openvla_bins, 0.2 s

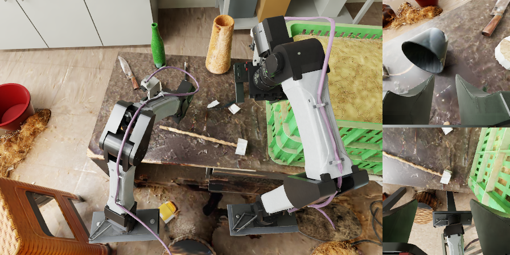R 180 -79 666, -1 3 100, 100 -5 1, 87. L -183 -75 919, -82 -24 52, 52 -68 52, 35. Camera 850, 0 -48 -88

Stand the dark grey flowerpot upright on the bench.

128 128 128 128 128 128 255 124 134 132 118 129 139 99
